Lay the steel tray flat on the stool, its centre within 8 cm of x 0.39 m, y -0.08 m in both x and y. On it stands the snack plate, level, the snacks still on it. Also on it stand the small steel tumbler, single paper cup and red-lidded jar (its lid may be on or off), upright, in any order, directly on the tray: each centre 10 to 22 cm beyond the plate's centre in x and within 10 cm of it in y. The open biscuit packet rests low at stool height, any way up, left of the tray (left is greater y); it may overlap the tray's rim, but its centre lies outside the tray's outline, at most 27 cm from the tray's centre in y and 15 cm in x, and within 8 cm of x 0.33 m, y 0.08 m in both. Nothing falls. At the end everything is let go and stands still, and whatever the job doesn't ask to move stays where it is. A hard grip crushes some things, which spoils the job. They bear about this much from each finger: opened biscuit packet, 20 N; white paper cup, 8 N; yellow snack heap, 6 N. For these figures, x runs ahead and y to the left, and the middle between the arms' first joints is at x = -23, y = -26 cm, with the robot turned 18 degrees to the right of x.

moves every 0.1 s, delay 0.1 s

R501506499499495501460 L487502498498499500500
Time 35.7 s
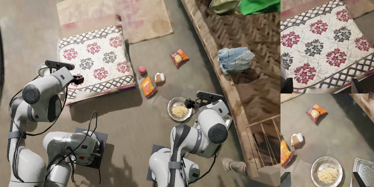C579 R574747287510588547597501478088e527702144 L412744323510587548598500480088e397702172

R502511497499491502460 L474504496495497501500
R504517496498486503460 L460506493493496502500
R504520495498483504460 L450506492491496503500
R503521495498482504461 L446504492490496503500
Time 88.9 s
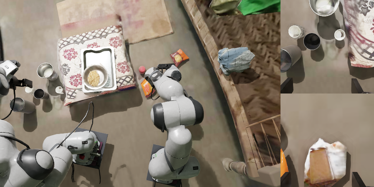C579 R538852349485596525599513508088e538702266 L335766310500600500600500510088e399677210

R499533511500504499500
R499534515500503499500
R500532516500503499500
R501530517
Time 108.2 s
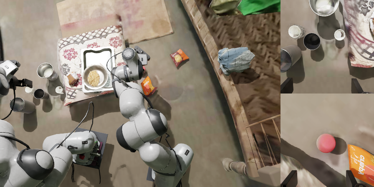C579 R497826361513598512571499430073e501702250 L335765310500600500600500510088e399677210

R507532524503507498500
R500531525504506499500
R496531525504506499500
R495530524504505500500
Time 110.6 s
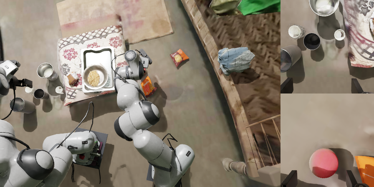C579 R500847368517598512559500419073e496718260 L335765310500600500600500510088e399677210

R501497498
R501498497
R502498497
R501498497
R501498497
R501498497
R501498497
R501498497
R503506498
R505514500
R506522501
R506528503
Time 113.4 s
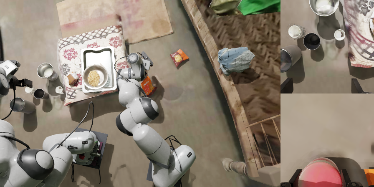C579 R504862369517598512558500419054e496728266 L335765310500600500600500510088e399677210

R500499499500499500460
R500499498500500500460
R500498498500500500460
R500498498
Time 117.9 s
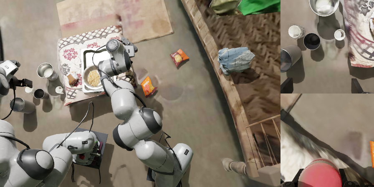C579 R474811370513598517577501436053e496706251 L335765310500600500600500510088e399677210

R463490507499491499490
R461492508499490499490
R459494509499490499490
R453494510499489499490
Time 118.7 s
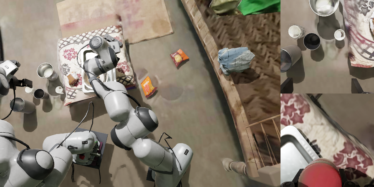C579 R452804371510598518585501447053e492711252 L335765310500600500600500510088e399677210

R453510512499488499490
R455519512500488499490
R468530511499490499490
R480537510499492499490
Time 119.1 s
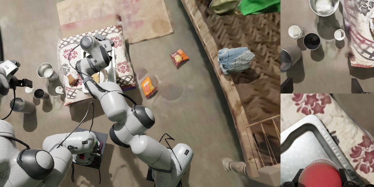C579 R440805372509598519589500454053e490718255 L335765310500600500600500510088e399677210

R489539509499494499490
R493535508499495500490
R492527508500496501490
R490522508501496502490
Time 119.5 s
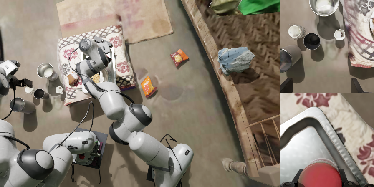C579 R440814372512598517590497456053e488723257 L335765310500600500600500510088e399677210

R488519508501496503490
R488518507501496503490
R489517507501496503490
R489517507501496503490
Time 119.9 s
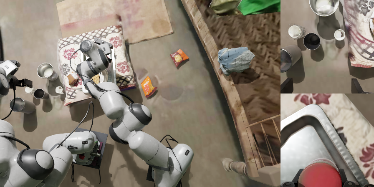C579 R440818373512598518590497456053e488725257 L335765310500600500600500510088e399677210

R489518507501496503490
R490518506500497503490
R490515506500497503490
R490512506500497503490
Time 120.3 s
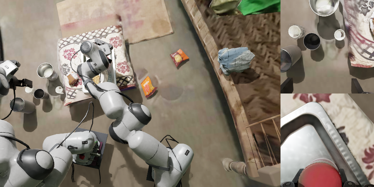C579 R440820373513598518590496456053e487726258 L335765310500600500600500510088e399677210

R489509507501497504490
R488508507501497504490
R488508506501497504490
R489509505500497504490
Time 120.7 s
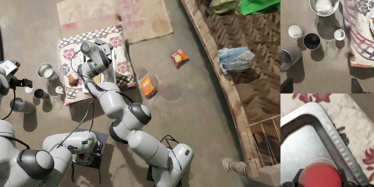C579 R439821373512598519590497457053e487727258 L335765310500600500600500510088e399677210

R491508504500497503490
R493506504500498502490
R496503503500498501514
R497501501500499501514
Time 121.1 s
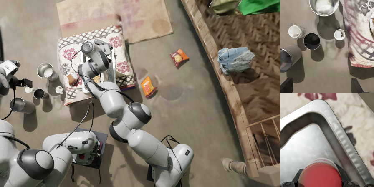C579 R437823374509598519591499459053e487728259 L335765310500600500600500510088e399677210

R498499500500500501514
R500499499500500500509
hold
R501500498
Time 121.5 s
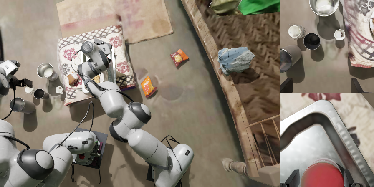C579 R437823374509598519591500459068e487729259 L335765310500600500600500510088e399677210

R502500498
R502500498
R502500498
R502500498
R502500498
R502500498
R502500498
R502500498
R501500498
R501500498
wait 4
R501498500
R502498500
R502498500
R502498500
R502487500 L502511503500504500478
R501475500 L504522505500508500478
R502463499 L506536509500514500481
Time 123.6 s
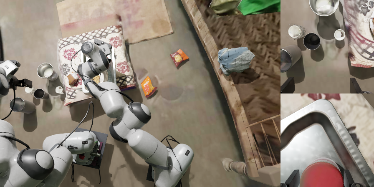C579 R437821375508598520591500459068e488728259 L335766310500600500600500508075e398677211

R503456496 L508547512501518500491
R504459495 L508547511501518500500
R512460491 L507547511501518501500
R519463486 L507545510501518501500
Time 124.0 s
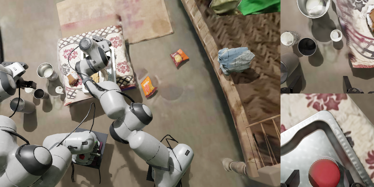C579 R437809375508598520591501459068e489722257 L338778313501600500600499493066e397676215

R526463482 L507545511501518501500
R522473482 L505535508501514501500
R525473479 L505535508500514501500
R528474477 L505536508501515501500
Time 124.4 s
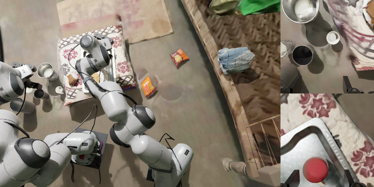C579 R443799372509598520591501458068e492713253 L339789315500600500598500479066e395675220

R532472476 L506540509501516500500
R526476479 L506535507501513500500
R527474479 L507537508501514500500
R529473479 L508538510501515499500
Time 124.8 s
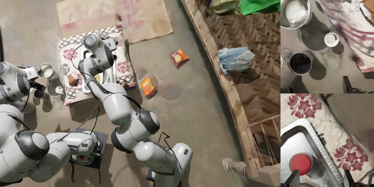C579 R452792367510598518591498458068e495704247 L340798317499600499594501466066e394675227

R532472479 L509542511501516499500
R526476482 L508536508501512499500
R526475481 L508538508501512499500
R528474481 L508539508501514499500
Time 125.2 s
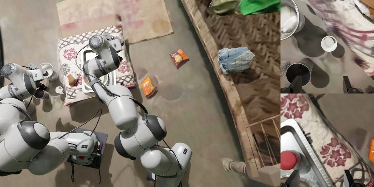C579 R461785361510598517591498458068e501695241 L342807320499600499588501453066e394674236

R531472480 L508542509501515499500
R525476484 L506536506501512499500
R526475483502499502500 L505538506500513500500
R528474482502499502500 L504539506500514500500
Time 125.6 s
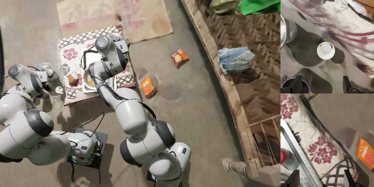C579 R470778356511598517591497458068e509687236 L345817322501600500581500442066e395675247

R532473481502499502500 L504542507501515501500
R525476485502499502500 L503536505500512501500
R527477483502499503500 L502537504500512502500
R529477482503499502500 L502537504500513501500
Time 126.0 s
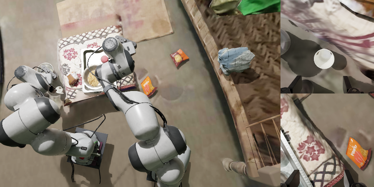C579 R479773351510598516591497459068e518682231 L347827325501600500573500431066e398678260

R534477480503500502500 L500539505500514501500
R527479484503501502500 L497532503500511501500
R526486483503501503500 L494531501500509501500
R525493484503501503500 L494527501500508501500
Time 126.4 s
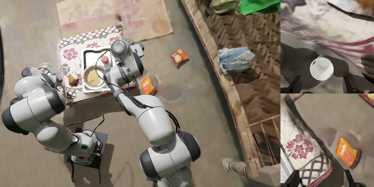C579 R489769345511598516592497460068e528677226 L349836326501600500564499423066e400682270

R524498485503502503500 L494525500500507501500
R521498489503502503500 L494522500500506501500
R514501495504502503500 L495516500501503501500
R508502500504502502500 L495510499
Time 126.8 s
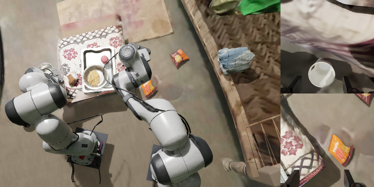C579 R496771339510598515592497461068e536675223 L349841327501600499559499419066e400685275

R505504504504502502500 L495506499
R503503507504502501500 L495503498
R503502509505502501500 L495503498
R503501510505503501500 L495503498
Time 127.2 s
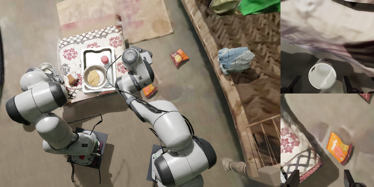C579 R497775337509598515592497461068e538675222 L349842327500600500558500419066e399686277

R504500510505503501500 L496503497
R504499511504503501500 L498503498
R503496511504503501500 L500502498
R503494512504503501500
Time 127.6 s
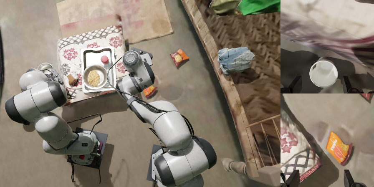C579 R498777336510598515592497461068e538675222 L348843327500600501559500419066e399686277

R502492513504503501500
R501491513504503501500
R501491513504503501500
R501491513505503501500
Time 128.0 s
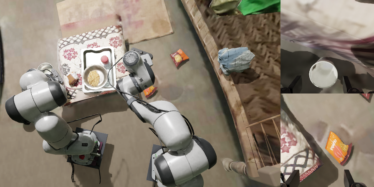C579 R498777337509598516592498461068e538675222 L348843327500600501558500419066e399686277

R501492512504502501500
R501493508
R500494505
R500496503
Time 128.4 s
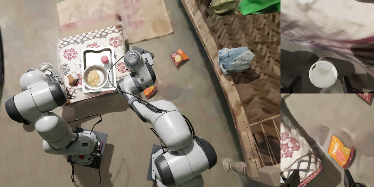C579 R498776339509598519591500459068e538675222 L348843326500600500558500419066e399686277

R499498501
hold
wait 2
L499506501
L498514501
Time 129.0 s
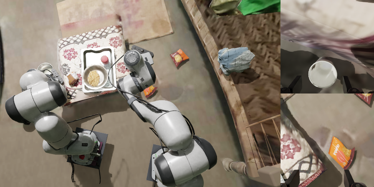C579 R498775340508598519591500459068e538675222 L348843326500600501559500419066e398687278

L498521500
L497525499
L496523500
L496520502
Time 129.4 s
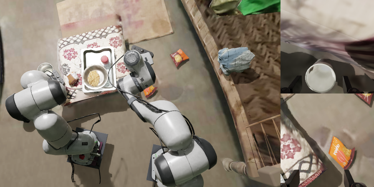C579 R498775340508598519591500459068e538675222 L349848325500600501559501419066e397688280

L495517505
L495515506
L495515506
L496516504
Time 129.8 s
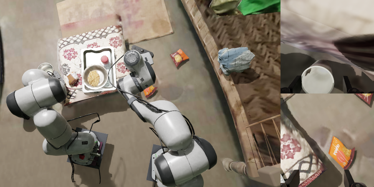C579 R498775340508598519591500459068e538675222 L348850326500600502559502419066e396691283

L498519502
L498517502
L497513504
L496508505
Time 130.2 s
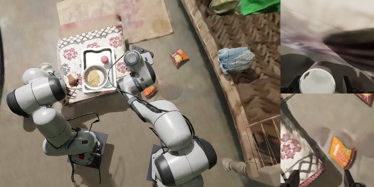C579 R498775340509598519591500459068e538675222 L348854325500600501559501419066e395692284

L496506506
L496505505
L497504504
L498504503
